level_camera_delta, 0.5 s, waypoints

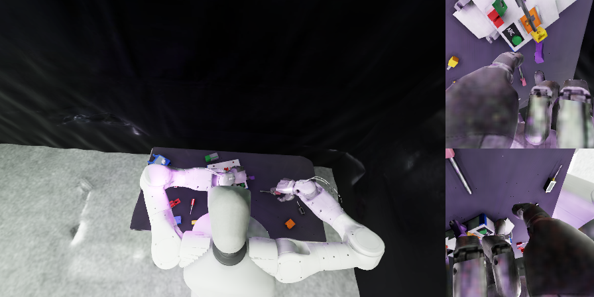R 341 1156 406, -15 98 -10, 58 0 -82, 21, tips -38 -80 198, -34 -106 195, -18 -75 99, 1 -78 91, 19 -87 80. L 131 1127 505, 7 90 43, 88 -26 40, 31, tips -44 76 197, -42 115 198, -17 75 101, 3 76 93, 21 82 84. Camera 1324, 2 85 53, 100 -2 0

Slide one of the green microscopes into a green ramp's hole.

R500500500500500500502t500499500i500500500 L420445482449475466503t500500500i500500500
